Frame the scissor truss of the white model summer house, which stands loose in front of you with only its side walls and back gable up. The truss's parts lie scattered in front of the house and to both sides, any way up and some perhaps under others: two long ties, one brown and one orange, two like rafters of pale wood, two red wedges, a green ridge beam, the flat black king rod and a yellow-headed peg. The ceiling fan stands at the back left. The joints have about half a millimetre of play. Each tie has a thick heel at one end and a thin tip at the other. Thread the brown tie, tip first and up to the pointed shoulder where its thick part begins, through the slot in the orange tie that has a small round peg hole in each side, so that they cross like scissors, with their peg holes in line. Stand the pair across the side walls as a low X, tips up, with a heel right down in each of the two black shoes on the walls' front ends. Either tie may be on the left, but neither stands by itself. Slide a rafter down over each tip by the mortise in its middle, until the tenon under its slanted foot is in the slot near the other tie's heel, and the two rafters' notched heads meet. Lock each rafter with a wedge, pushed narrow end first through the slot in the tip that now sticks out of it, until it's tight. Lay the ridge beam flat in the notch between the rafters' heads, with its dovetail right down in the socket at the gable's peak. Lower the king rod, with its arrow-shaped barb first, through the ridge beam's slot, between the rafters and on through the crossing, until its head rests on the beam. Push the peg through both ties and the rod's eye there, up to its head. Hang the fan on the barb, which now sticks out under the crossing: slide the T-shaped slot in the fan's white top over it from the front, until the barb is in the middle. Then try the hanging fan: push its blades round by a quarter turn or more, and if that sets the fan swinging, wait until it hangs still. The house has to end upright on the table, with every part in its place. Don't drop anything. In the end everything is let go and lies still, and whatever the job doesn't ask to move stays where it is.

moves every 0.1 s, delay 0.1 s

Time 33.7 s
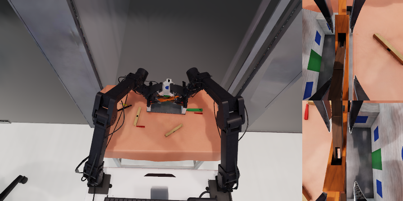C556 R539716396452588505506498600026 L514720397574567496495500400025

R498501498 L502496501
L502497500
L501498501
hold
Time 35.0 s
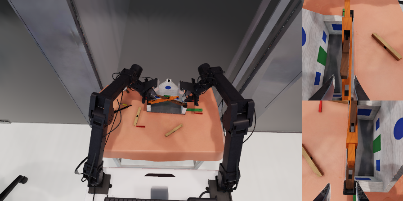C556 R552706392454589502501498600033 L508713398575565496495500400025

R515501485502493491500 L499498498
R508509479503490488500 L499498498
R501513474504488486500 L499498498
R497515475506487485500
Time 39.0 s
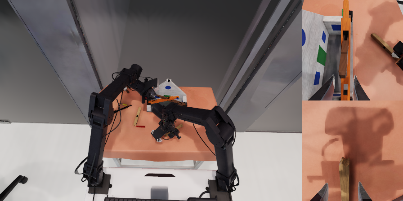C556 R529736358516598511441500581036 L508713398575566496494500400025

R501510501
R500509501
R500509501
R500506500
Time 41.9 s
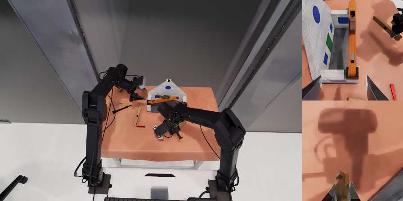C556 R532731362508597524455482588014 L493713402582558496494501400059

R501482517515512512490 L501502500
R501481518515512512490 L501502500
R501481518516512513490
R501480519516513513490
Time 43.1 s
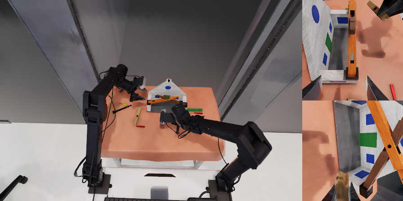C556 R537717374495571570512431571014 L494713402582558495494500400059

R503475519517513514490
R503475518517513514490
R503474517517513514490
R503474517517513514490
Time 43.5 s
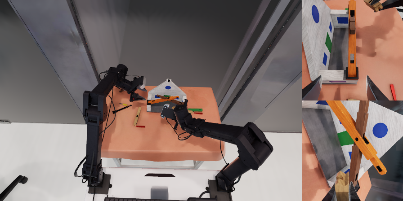C556 R539713379498557582532423555014 L494713402582558495494500400059

R504476517516513514490
R504477516516513514490
R505476516516513514490
R505475516517513514490
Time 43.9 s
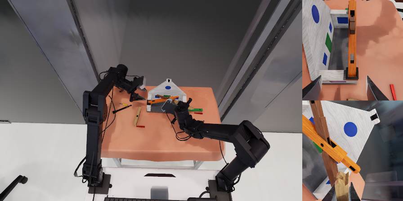C556 R541708384504542591550420534014 L494713402582558495494500400059

R505475515517513514490
R505476513516512513490
R503481509512508510490
R500481509511508510490
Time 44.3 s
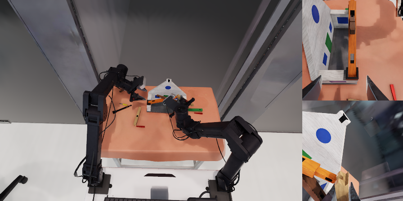C556 R542704389514527595563423513014 L494713402582558495494500400059

R499482509511508510490
R499484507510507509490
R497488505508504507490
R494491504506503505490
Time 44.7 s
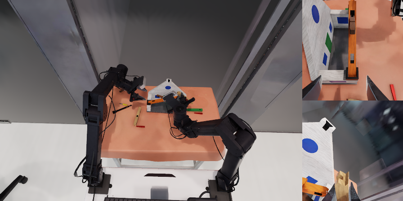C556 R542701392520519596569427501014 L494713402582558495494500400059

R492493503505502505490
R492493503505502505490
R492493503504502505490
R495493502504502504490
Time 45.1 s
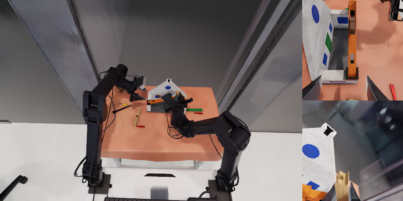C556 R539702393521517596570429497014 L494713402582558495494500400059

R498493501503501503490
R499493500503501502490
R499492500503501502490
R499493500503501502490
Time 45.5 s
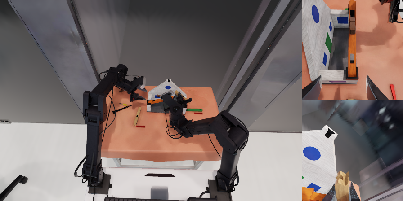C556 R539701393522516596571430496014 L494713402582558495494500400059

R499493501502501502490
R499495501
R499497500
hold
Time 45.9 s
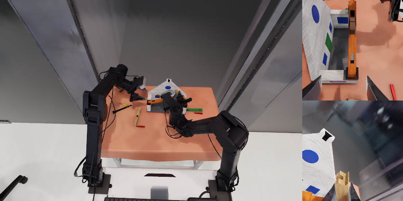C556 R538700393522515596572431494014 L494713402582558495494500400059

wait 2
R499499500
R497500499500499501490
R496501499
R496502500
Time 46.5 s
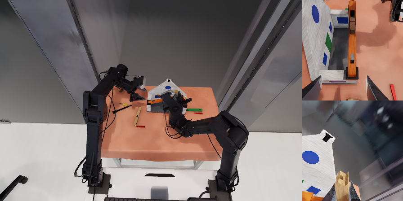C556 R538700393522515596572431494014 L494713402582558495494500400059

R497502501
R497503501
R497503500
R499502500
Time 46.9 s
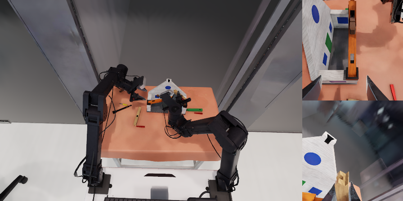C556 R537700393522515597573432494014 L494713402582558495494500400059

R500502500
R500503500
R500503500
R500502500
hold
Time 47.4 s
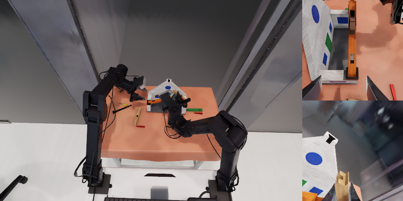C556 R536700393522515597573432494014 L494713402582558495494500400059

hold
R500501500
R500502500
hold
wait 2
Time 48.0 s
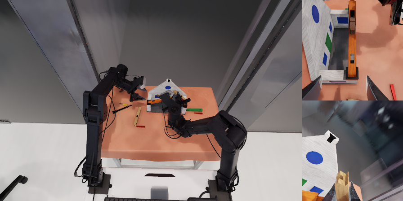C556 R536701393522515596573431494014 L494713402582558495494500400059

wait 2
R499501500
hold
R498501500
R496501500500499500490
R495501500500498500490
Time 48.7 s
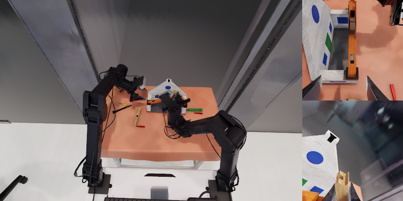C556 R536701393522515596572431494014 L494713402582558495494500400059

R493501501
R491502501500498499490
R492502501
R493501501
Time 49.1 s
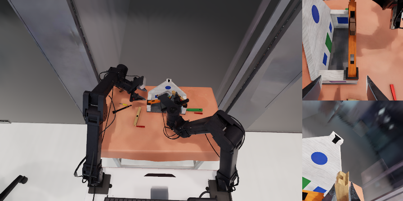C556 R534702393521515597572431495014 L494713402582558495494500400059

R492501501
R493501501
R494501501
R493501501
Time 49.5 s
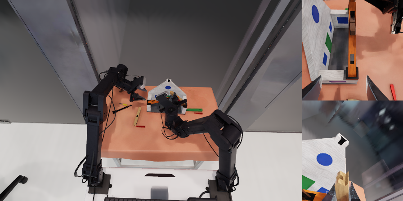C556 R532703393520515597572431496014 L494713402582558495494500400059

R494500501
R494500500
R493501501500500500490
R492502501
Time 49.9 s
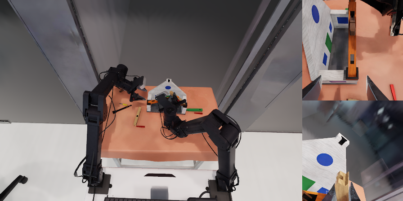C556 R532703394523515596572431494014 L494713402582558495494500400059

R490502500500497500490
R492501500500497500490
R492501500499496500490
R493501500499496500490
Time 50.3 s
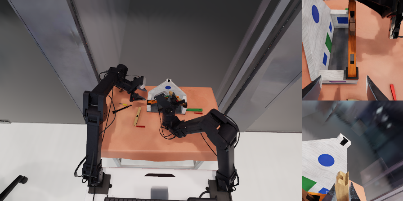C556 R531704394523514596572431493014 L494713402582558495494500400059

R493501500499497500490
R493500500499497500490
R493500500499497500490
R494500500500497500490
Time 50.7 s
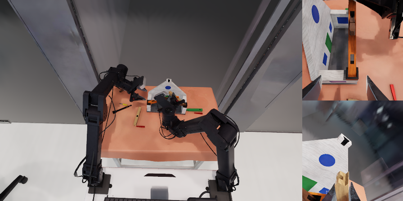C556 R530704394523515596572431493014 L494713402582558495494500400059

R494500500500497500490
R494500500500497500490
R497500500
hold
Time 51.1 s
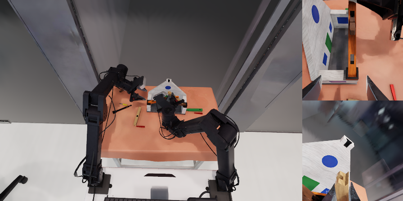C556 R529704394521515597572431495014 L494713402582558495494500400059

hold
R499499500500500500514
R500499500500500500510
R501499500500501500506
R507500501500503500500
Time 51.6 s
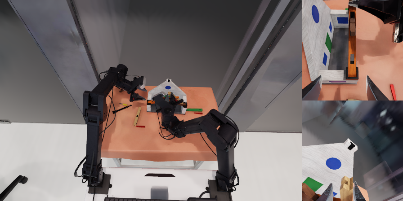C556 R528704394518515597573431497024 L494713402582558495494500400059

R507500501500503500500
R506500500
R505500500
R504500500
R503500500
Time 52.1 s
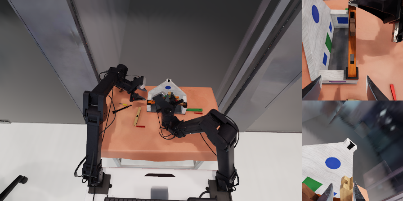C556 R528704394519515597573431497023 L494713402582558495494500400059

R502499500
hold
hold
hold
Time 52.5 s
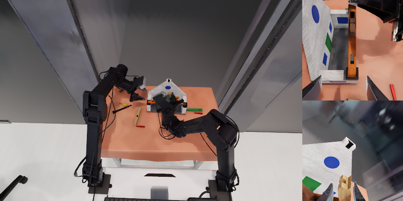C556 R528704394520515597573431496023 L494713402582558495494500400059

hold
R500499492 L497504493503507503479
R499499483 L495507485506514505479
R498497479 L493511480507518507489
R496496478501501501500 L492512480507519507500
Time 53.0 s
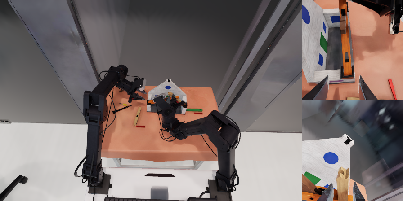C556 R529704390520516597572431496023 L493714399579560489483504401039

R498497487 L492511480507520507500
R499498495 L491511480508520507500
L491511480508520507500
L491511480507520507500
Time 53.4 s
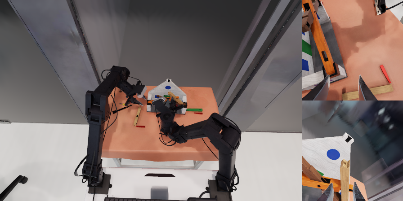C556 R528703385521515597572431495023 L490718392571567477459512409038

L491511479507520507500
L491512479507520507500
L490511480507520507500
L490507481508520507500
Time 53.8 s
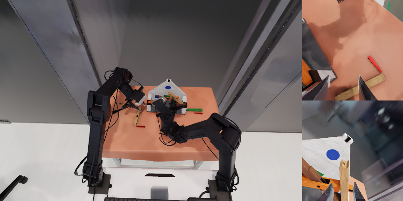C556 R528703385521515597572431495023 L487722385559574467438516424038

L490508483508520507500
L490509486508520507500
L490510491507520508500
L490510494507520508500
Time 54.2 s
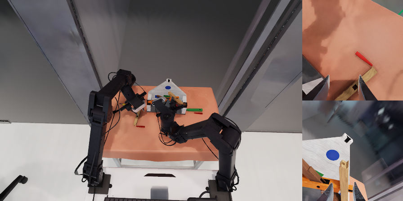C556 R528703385521515597573431495023 L485726380545581462420518443038

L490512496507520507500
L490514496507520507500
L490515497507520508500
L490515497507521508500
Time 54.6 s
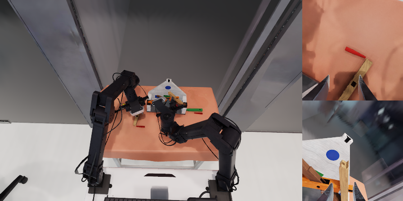C556 R528703385521515597573431495023 L483729380530587461407517467038

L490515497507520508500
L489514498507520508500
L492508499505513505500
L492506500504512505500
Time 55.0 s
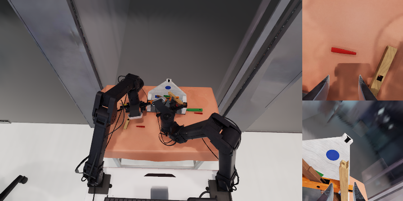C556 R528703385521515597573431495023 L481735379515592463401512491038

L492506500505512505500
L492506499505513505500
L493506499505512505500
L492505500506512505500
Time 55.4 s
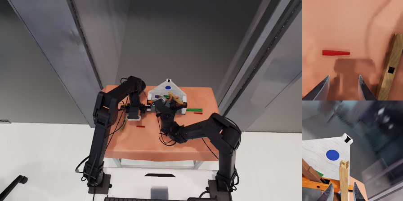C556 R528703385521515597573431495023 L479738379506594466401509506038

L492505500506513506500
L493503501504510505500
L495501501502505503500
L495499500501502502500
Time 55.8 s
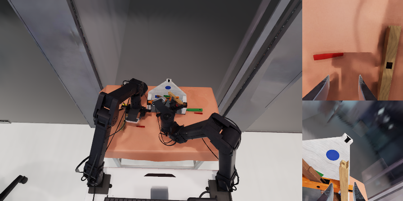C556 R528703385521515597573431495023 L478740379499596471402505519038

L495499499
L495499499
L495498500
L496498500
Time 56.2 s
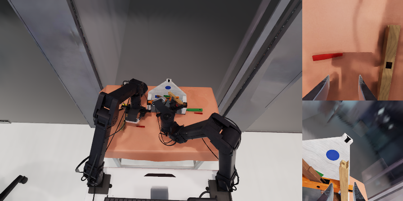C556 R528703385521515597573431495023 L478740379498596472402504520038

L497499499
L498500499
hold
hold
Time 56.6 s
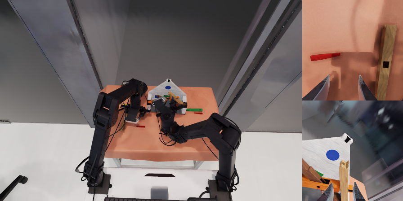C556 R528703385521515597573431495023 L477739379497596472402503520038

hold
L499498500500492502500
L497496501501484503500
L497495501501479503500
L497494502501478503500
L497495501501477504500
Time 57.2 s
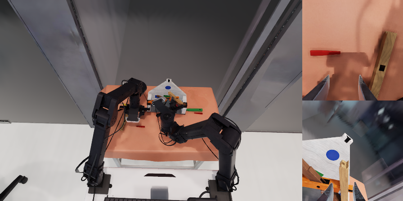C556 R528703385521515597573431495023 L476738379499596473400499503038

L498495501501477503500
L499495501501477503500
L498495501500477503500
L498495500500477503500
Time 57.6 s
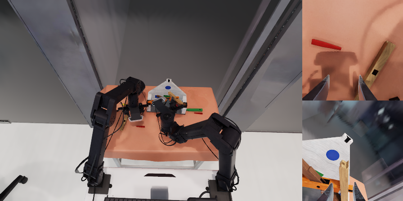C556 R528703385521515597573431495023 L474736379500597474403494475038

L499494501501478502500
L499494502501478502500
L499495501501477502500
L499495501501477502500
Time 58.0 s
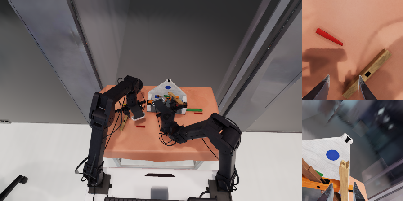C556 R528703385521515597573431495023 L473734380503597476414490450038

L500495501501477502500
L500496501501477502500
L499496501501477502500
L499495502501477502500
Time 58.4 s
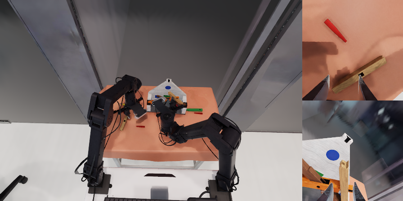C556 R528703385521515597573431495023 L471732380504598479432487428038

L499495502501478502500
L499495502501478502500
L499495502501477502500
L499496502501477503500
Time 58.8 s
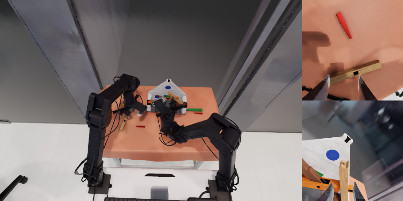C556 R528703385521515597573431495023 L470731380505598482454486412038

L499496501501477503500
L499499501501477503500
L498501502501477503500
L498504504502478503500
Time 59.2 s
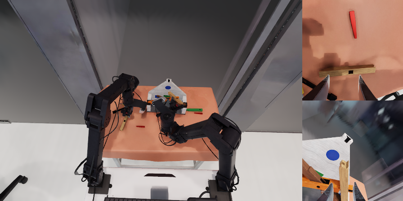C556 R528703385521515597573431495023 L470730380505599484481485403038

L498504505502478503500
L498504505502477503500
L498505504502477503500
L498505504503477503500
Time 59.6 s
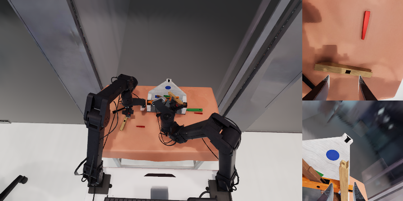C556 R528703385521515597573431495023 L468731380504599486509486401038

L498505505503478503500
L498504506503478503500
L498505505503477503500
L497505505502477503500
